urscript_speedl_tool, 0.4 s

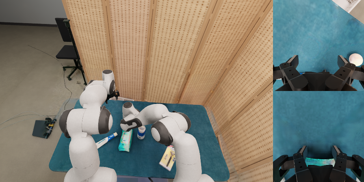R -38 1136 616, 0 100 0, 100 0 -6, 55. L -186 927 750, 0 100 -1, 86 0 51, 84. Camera 1154, 3 73 69, 100 -4 0

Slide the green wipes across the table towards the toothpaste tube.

speedl(in_tool([-0.137, 0.015, -0.001, -0.01, -0.01, 0.18]), a=5) # right
rq_move(90) # right
speedl(in_tool([0.000, 0.000, 0.000, 0.00, 0.00, 0.00]), a=5) # left
rq_move(0) # left
